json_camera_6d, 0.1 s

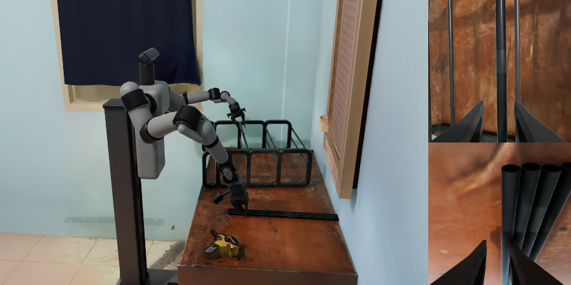R 129 293 1734, 32 90 29, 12 -34 93, 22. L 148 -83 2224, 32 94 -10, -94 33 10, 30. Camera 893, 0 -94 -34
{"right": {"position": [0.129, 0.293, 1.734], "rotation": [-0.940, 0.259, 0.221, 0.125, -0.342, 0.931], "gripper": 0.022}, "left": {"position": [0.148, -0.083, 2.224], "rotation": [-0.124, -0.061, -0.990, -0.939, 0.330, 0.097], "gripper": 0.030}}

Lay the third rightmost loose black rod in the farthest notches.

{"right": {"position": [0.129, 0.295, 1.735], "rotation": [-0.940, 0.263, 0.217, 0.120, -0.341, 0.932], "gripper": 0.024}, "left": {"position": [0.145, -0.107, 2.216], "rotation": [-0.124, -0.071, -0.990, -0.936, 0.339, 0.093], "gripper": 0.030}}
